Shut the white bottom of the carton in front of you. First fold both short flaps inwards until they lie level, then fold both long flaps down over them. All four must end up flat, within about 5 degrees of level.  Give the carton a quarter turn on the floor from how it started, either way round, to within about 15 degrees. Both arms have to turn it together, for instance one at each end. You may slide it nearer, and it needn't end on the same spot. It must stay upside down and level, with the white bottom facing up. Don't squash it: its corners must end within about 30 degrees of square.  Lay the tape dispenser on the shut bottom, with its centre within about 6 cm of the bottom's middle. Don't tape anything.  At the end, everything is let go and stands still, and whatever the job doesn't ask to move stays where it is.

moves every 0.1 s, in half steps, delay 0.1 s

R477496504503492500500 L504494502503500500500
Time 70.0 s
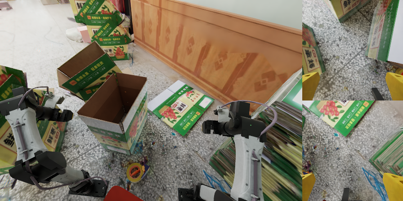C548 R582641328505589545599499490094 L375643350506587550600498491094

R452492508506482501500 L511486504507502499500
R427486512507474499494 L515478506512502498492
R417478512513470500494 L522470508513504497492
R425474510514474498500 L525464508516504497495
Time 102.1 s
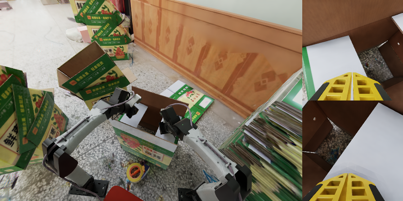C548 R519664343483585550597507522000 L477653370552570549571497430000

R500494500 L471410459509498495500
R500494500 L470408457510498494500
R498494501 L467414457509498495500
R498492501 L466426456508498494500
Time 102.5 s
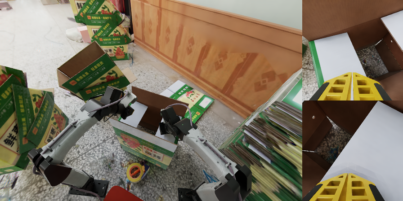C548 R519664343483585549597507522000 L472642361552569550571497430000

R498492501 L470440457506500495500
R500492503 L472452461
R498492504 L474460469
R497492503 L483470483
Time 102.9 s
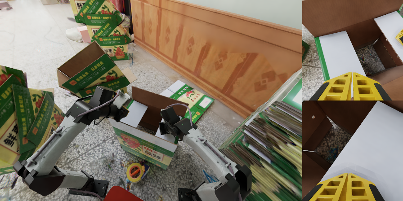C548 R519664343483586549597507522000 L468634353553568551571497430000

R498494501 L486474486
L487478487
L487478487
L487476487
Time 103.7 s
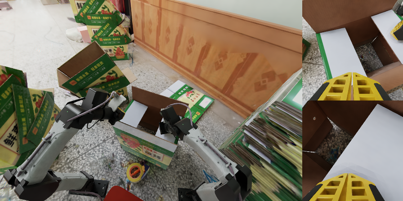C548 R519663343483585550597507522000 L464631347553568551571497430000

L493482498
L496484501
L495486504
L495486504
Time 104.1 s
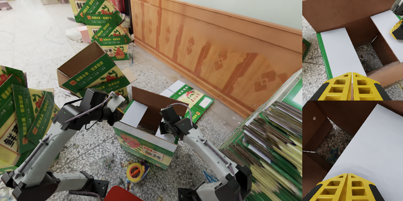C548 R519663343483585550597507522000 L463630346553567551571497430000

L497488503
L498492504
L498498504
hold
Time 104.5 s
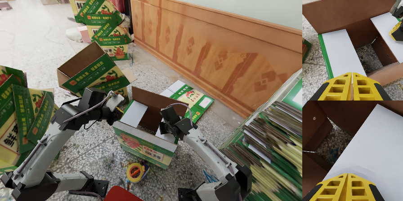C548 R519663343483585550597507522000 L463628346553566553572498430000

L503502503
L504504502
L504504502
L503504500
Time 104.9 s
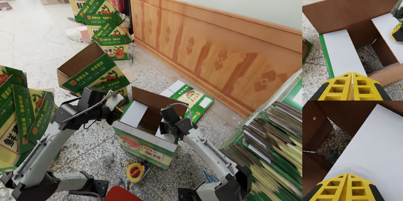C548 R519663343483585550597507522000 L463627347553566553572498431000

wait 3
R498486504505500503500
R495472507511498507500
R487458513518492509500
R481446518522486510500
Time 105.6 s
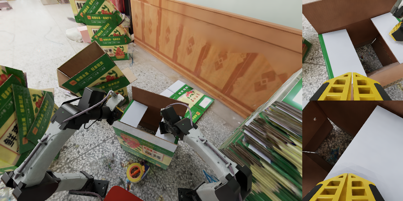C548 R518663344482584551597507522000 L463628347554566552572497430000

R473448520522476508500
R465456521521466506500
R461468522518458500500
R457478523516454497500
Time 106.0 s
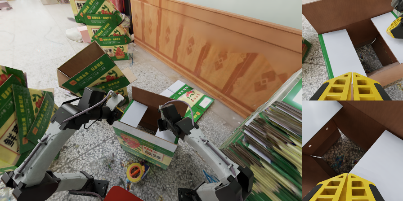C548 R513656347472578556593509535000 L463628346554566552572497430000

R456488529515452496500
R455500530510452494500
R455506527510450494500
R453504528512448498500
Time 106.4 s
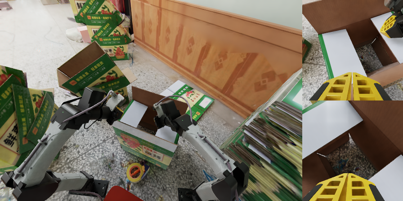C548 R507654350460574553583505556000 L463628346554566552572497430000

R454510526511448501500
R454516523510448502500
R452526517507448505500
R452528517506448508500
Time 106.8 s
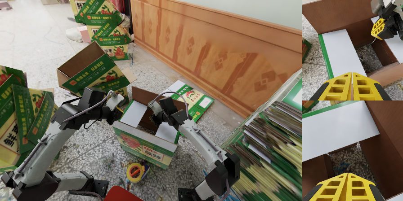C548 R501656354447572545567502575000 L463628346554566552572497430000

R455530514506450508500
R457530515506454508500
R463532512506464508500
R472534510505474506500
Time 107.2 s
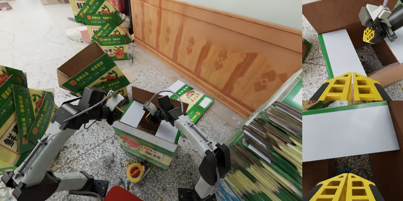C548 R494661357436570533548502588000 L463628346554566552572497430000

R484528506501482504500
R490532503500490503500
R492534506498494501500
R495538504
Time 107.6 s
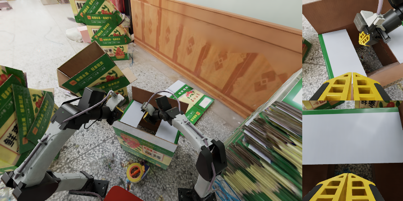C548 R491663358432567530540500592000 L463628346554566552572497430000

R497548500493496498500
R499546498492498499500
R499548496492498499500
R498552494492498499500
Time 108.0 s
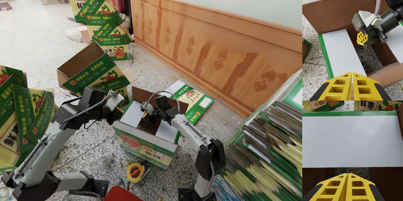C548 R490664359431566530540499592000 L463628346554566552572497430000

R498556494490498498500
R501554494489498496500
R502548493490498498500
R504542492490498498500
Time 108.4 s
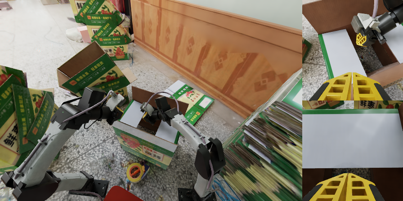C548 R490666360431566530540499592000 L463628346554566552572497430000

R504540492490500498500
R504538492490500498500
R504538492490500498500
R503532495493500498500
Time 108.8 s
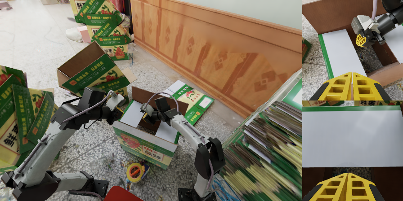C548 R490668360431566529539500592000 L463628346554566552572497430000

R500520497
R502508499
R500502500
hold
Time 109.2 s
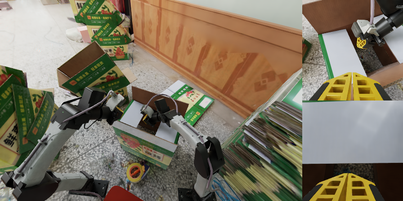C548 R490671359432568528539502592000 L463628346554566552572497430000

hold
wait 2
R497506503
R495512504
R492524506
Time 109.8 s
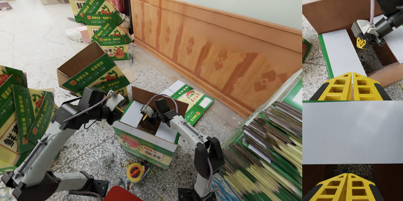C548 R490671359431567528539501592000 L463628346554566552572497430000

R491534508
R488536507
R487534506
R485524504
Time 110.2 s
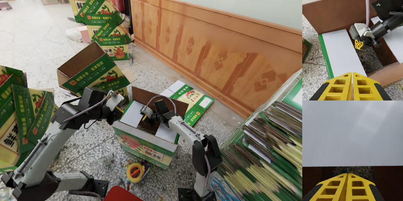C548 R489676361431567528539502592000 L463628346554566552572497430000

R483520501
R483514498
R486508499
R490500501
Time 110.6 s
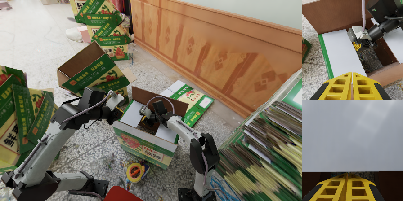C548 R487678362431567528539502592000 L463628346554566552572497430000

R493492501
R493482501
R493474501
R493466504
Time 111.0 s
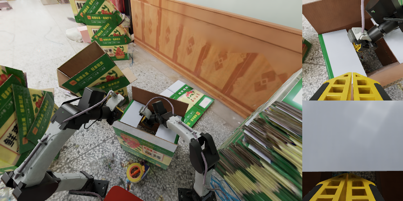C548 R487679361432568526539504592000 L463628346554566552572497430000

R491454508
R489450509507500502500
R491452508507500502500
R491456508507500502500
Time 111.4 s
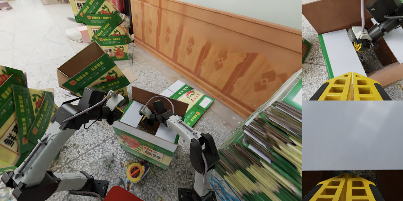C548 R487678361432569525539505592000 L463628346554566552572497430000

R491458508507500502500
R491460508507500502500
R491464508507500502500
R491468505507500502500
